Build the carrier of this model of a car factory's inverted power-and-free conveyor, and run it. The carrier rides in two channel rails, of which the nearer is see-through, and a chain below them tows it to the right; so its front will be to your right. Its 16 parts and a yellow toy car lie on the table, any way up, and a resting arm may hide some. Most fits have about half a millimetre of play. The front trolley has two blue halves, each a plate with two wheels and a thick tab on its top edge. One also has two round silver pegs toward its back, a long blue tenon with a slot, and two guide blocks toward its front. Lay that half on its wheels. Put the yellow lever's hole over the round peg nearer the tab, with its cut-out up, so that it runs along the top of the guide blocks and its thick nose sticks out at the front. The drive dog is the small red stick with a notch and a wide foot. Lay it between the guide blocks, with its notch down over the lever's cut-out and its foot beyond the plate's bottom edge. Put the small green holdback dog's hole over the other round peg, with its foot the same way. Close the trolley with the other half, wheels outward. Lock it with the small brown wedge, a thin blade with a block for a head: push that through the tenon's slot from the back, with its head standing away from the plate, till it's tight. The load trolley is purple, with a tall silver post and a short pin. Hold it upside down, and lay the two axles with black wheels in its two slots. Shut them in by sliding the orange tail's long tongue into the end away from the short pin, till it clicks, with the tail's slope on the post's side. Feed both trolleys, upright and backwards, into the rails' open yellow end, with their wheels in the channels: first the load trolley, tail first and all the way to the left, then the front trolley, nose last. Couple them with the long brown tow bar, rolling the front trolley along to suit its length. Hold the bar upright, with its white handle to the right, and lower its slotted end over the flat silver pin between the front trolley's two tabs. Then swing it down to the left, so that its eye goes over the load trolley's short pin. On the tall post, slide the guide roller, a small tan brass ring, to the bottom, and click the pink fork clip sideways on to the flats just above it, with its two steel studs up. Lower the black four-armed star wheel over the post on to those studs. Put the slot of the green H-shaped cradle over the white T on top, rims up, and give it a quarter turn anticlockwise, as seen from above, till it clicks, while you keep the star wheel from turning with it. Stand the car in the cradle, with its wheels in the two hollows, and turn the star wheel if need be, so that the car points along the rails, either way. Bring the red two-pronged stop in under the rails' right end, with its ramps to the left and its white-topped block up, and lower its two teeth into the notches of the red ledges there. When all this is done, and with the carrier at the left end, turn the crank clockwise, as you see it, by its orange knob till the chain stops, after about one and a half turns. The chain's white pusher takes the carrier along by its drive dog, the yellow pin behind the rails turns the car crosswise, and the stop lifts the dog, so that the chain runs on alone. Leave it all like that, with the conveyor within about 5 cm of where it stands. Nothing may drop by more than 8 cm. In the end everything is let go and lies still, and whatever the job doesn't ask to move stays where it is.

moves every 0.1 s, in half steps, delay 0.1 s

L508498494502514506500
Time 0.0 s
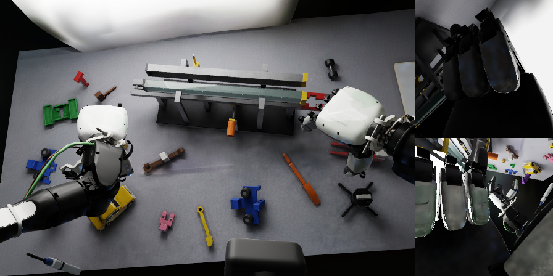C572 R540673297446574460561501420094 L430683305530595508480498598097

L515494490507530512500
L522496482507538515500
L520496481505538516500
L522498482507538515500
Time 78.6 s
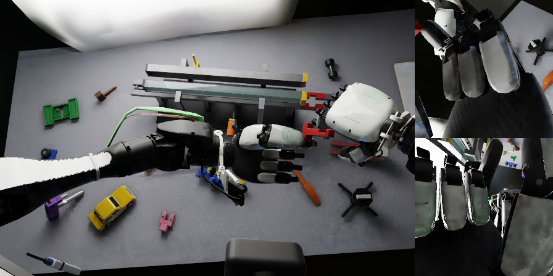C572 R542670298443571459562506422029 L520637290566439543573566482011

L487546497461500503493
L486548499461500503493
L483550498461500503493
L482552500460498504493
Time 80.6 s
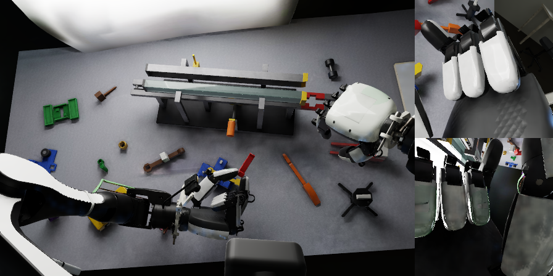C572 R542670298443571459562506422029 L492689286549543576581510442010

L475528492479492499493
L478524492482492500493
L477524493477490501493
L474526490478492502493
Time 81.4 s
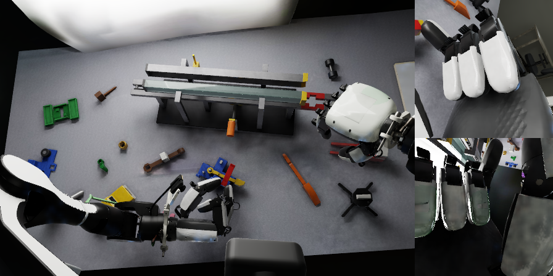C572 R542670298443571459562506422029 L484697283542559569586498448010

L488512494490496500493
L492508496492496499493
L490508498493496501493
L489510496492496499493
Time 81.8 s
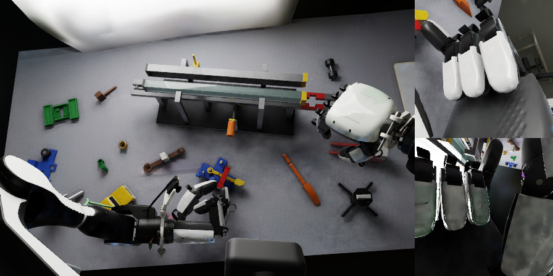C572 R542670298443571459562506422029 L482698283540563566587495451010

L492508496493498501493
L496504498
hold
hold
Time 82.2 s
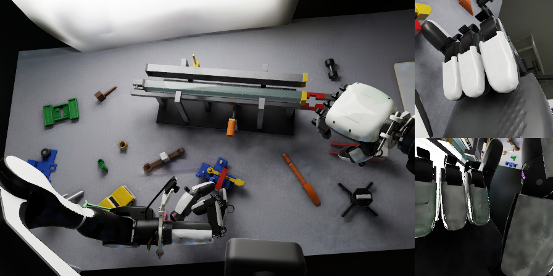C572 R542670298443571459562506422029 L481699282540565564588494452010

hold
L497496497495506497493
L496492495489512493493
L496490501495510494493
L495494507
L499496506
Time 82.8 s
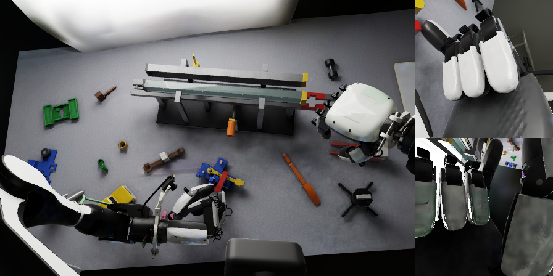C572 R542670298443571459562506422029 L481699281545567558585488448010

L500498503
L500498503
L503498503
L501498502
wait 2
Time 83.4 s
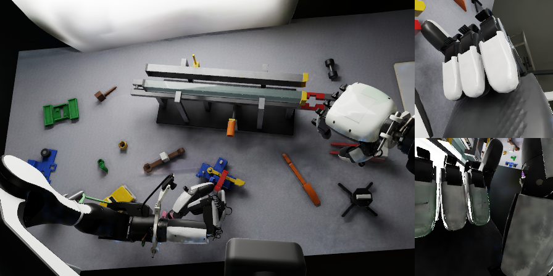C572 R542670298443571459562506422029 L481699281545567559585488448010

hold
L500506497
L499510496498500501493
L499510496
L501510494
L501514494
L500516497
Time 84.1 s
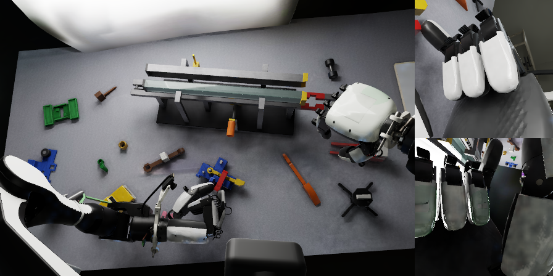C572 R542670298443571459562506422029 L481700281545567559585488448010

L500516497
L500516497
L499516496
L499512496
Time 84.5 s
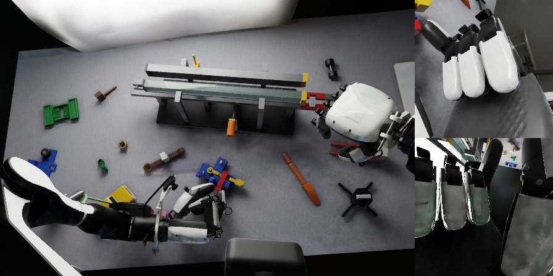C572 R542670298443571459562506422029 L481703281545567559585489448010

L501506494
L502502496
L500502497
L500502497
L500502497
L500502497
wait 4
L500502500500500500517
L500502500500500500517
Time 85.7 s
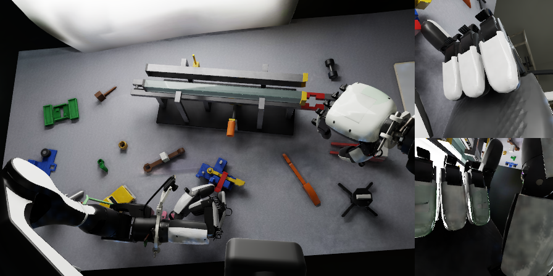C572 R542670298443571459562506422029 L481703281545567559585488448010

L500500500500500500512
L500500500500500500508
L498500501500500500506
L498500501500500500505
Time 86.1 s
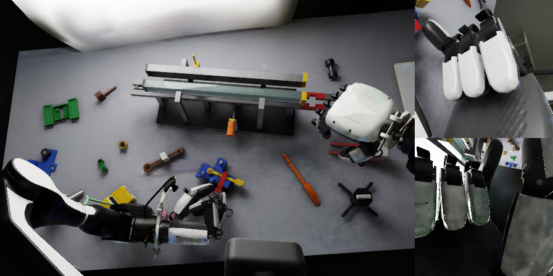C572 R542670298443571459562506422029 L481703281545567558585488448017

L500500500500500500505
hold
L493488495
L487478487
L474460472
L467448460
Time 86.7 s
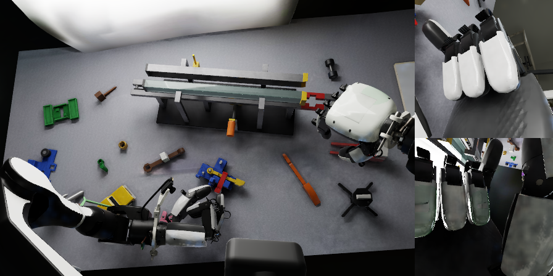C572 R542670298443571459562506422029 L478700278545567559585488448017

L477464472
L492484491
L500496503
hold
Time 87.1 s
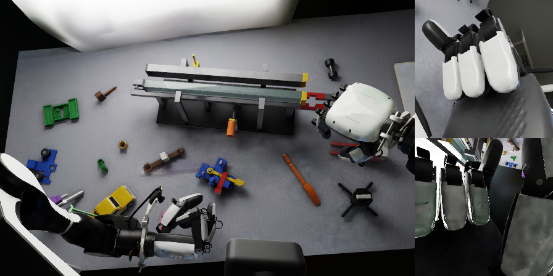C572 R542670298443571459562506422029 L475696274545567559584489447017

hold
L495488504513508507500
L489478506525516515500
L486476509530520522500
L485478510530518522500
L484480508529518520500
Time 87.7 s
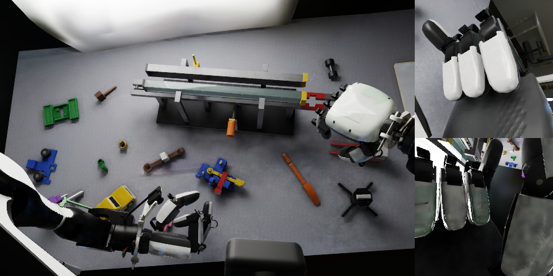C572 R542670298443571459562506422029 L473692275545561565578509438018

L484482508529520520500
L484482508529520520500
L484482508531520519500
L484484508531520519500
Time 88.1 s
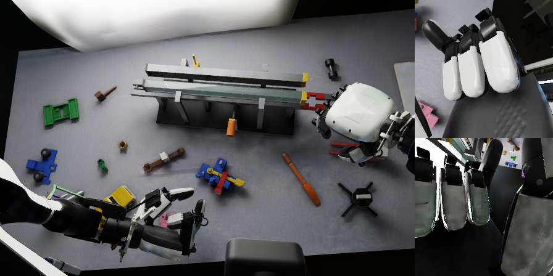C572 R542670298443571459562506422029 L470688276547552571565534432018

L484486508529520520500
L484486508529520520500
L484484508531520519500
L484484508530522517500
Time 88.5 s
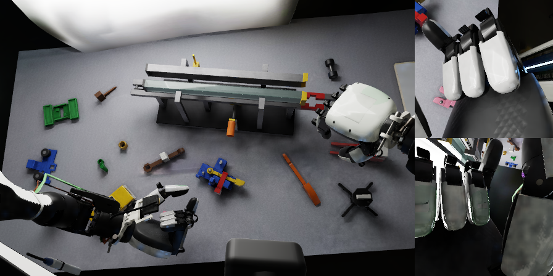C572 R542670298443571459562506422029 L467686277551544574551554433018

L484486508530522517500
L485486510531522519500
L485488510531520519500
L484486508531522516500
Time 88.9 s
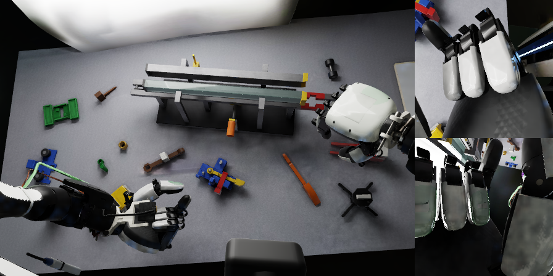C572 R542670298443571459562506422029 L464684279558535574533572439018

L484488508530522517500
L484488508528522519500
L484488508530522517500
L484488508530522517500
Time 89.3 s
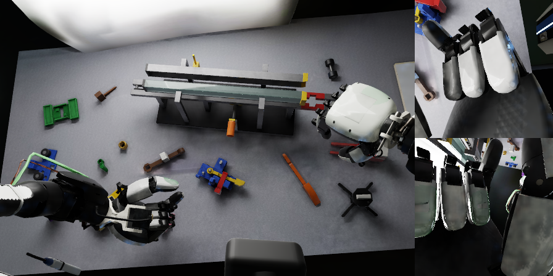C572 R542670298443571459562506422029 L461682280566528570515586452018

L482488510530520517500
L484488508530522517506
L484490508528522519506
L484490508530524517505
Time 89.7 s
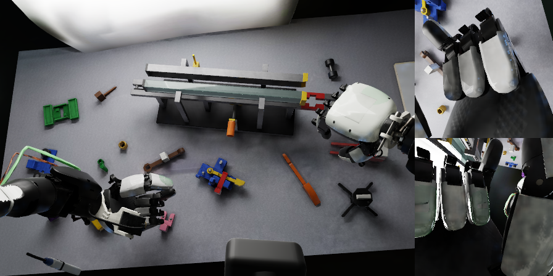C572 R542670298443571459562506422029 L458680281573523564498595469019

L484490508528524516505
L482490510527522517500
L484490508528522519500
L484490508528522519500
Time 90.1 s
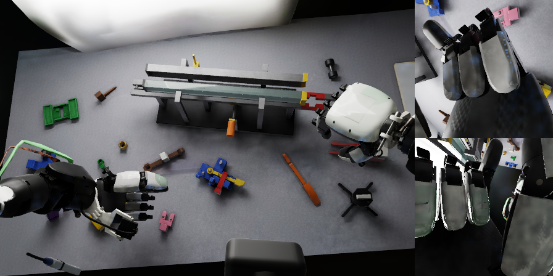C572 R542670298443571459562506422029 L454678282582520554481598492019

L484492508528524519500
L484492508528524519500
L484492508528524519500
L484492508527524517500
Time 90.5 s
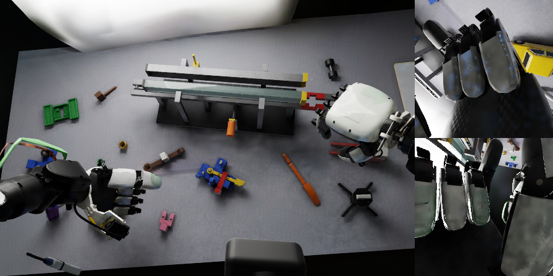C572 R542670298443571459562506422029 L451678283587522544470595512020

L484492508525522518500
L485494510524520517500
L488496507521520516500
L489496506516514513500
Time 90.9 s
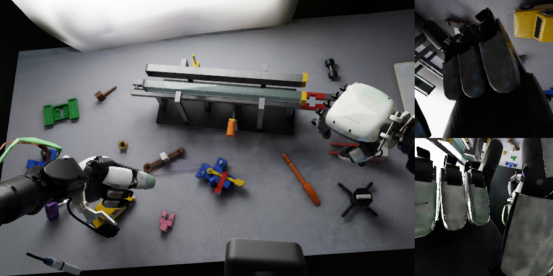C572 R542670298443571459562506422029 L448677285590526534463587532020

L490496503516516513500
L488496504518518516500
L489496506516516513500
L495498504508508506500
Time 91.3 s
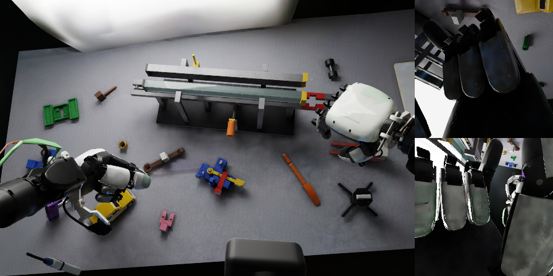C572 R542670298443571459562506422029 L445676285591531527459579545020

hold
hold
hold
L495498504509510508500
L488498504520520518500
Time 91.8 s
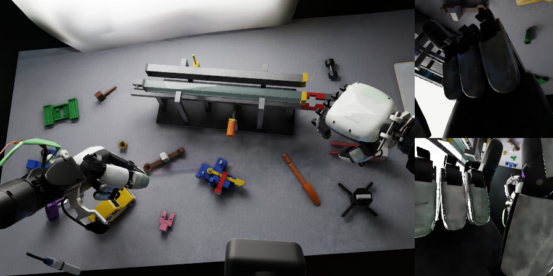C572 R542670298443571459562506422029 L445676285591533525459577549020

L484498508523524522500
L482498510522524524500
L484498508520524522500
L485498510520522522500
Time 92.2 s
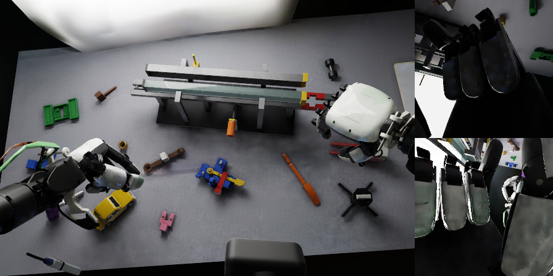C572 R542670298443571459562506422029 L441676287588544514459561568020

L484500508520522522500
L482500507519524523500
L481502505519526526500
L482504507517524525500
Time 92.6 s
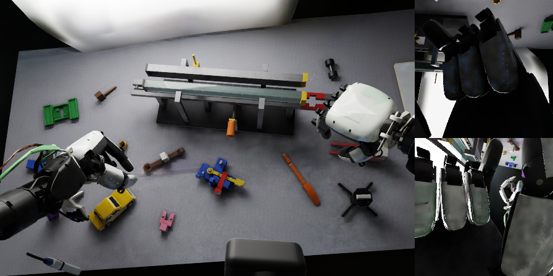C572 R542670298443571459562506422029 L438677288582558506463544582020

L484506505516524523500
L485508504515526524500
L484508505514528527500
L487508506515526524500
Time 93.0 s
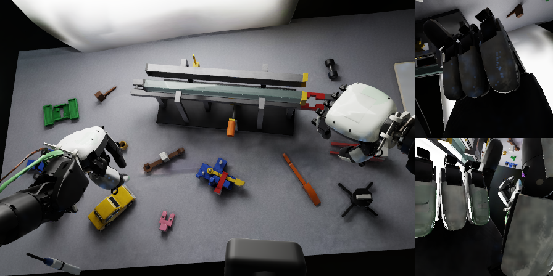C572 R542670298443571459562506422029 L433678290568573499474526593020

L487508506513526523500
L484512503510528525500
L484512503510528525500
L485512504512528524500
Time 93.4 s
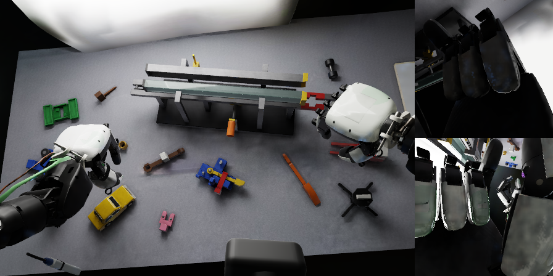C572 R542670298443571459562506422030 L430679291555583494487515598020

L483514504510528525500
L482514507510528525500
L482514507510528525500
L484516505510530525500
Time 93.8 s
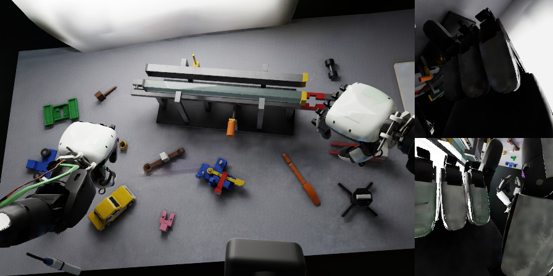C572 R542670298443571459562506422030 L426681293538592492506507600020

L483518504509530524500
L483518504508530522500
L481518505509530524500
L481520505509530524500
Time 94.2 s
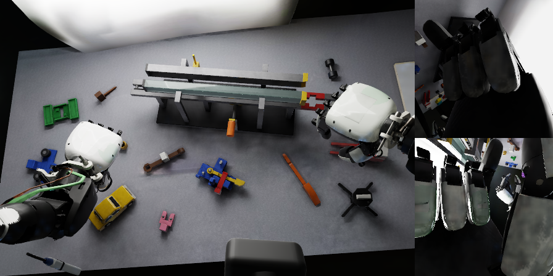C572 R542670298443571459562506422030 L422683294519598493526502596020

L481522505509530521500
L481524505509532521500
L479524506509532521500
L480526504508532519500
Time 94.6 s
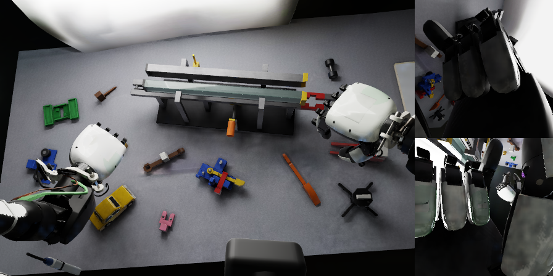C572 R542670298443571459562506422030 L418686296502600498547501588020

L478528505510532518500
L478528505511532517500
L478530505513530516500
L481528502512528511500
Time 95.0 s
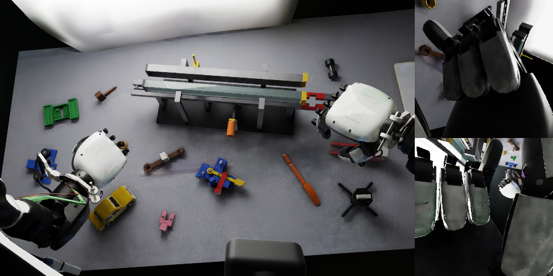C572 R542670298443571459562506422030 L414690298489599508565501576020

L484524500508520506500
L487520500507516505500
L490518500507512505500
L490518500505512503500
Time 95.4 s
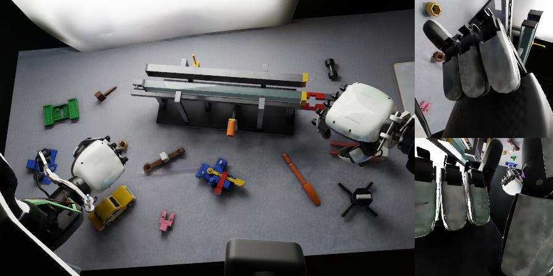C572 R542670298443571459562506422030 L412694298486598515574500567020

L490520498505512503500
L489518499507512505500
L493516498504508502500
L496510498
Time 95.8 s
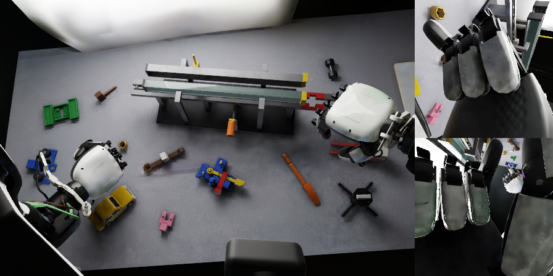C572 R542670298443571459562506422030 L410696299485597520579499561020

L496506498
L497502497
L499502496
L499502496
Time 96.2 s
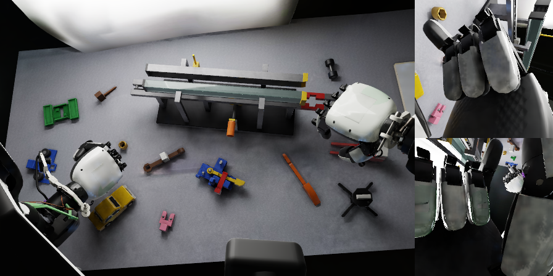C572 R542670298443571459562506422030 L410697299485597521579499561020

L499502498
L499502498
hold
L500526497498506501500
L500550497498512501500
L500554497498508501500
L500542500
L501526502
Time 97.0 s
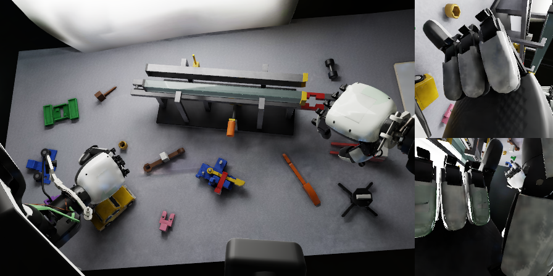C572 R542670298443571459562506422030 L410705298485597520582501557020

L501518502
L501510502500500497479
L503504503502500499479
L501500504500500500489
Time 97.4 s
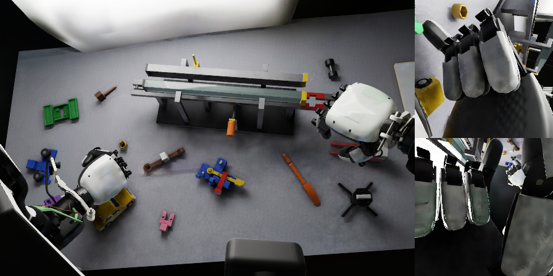C572 R542670298443571459562506422030 L410707298485597521583500556008

hold
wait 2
L500486500
L499474498
L500450500
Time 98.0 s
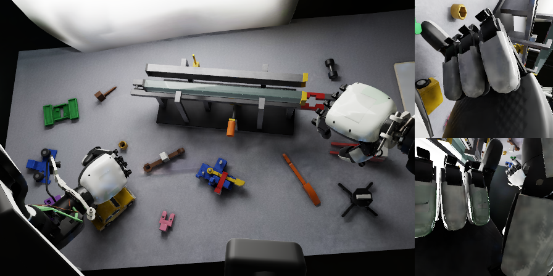C572 R542670298443571459562506422030 L410706298486597520582500557007

L498436501
L498452504
L499476506
L500494500
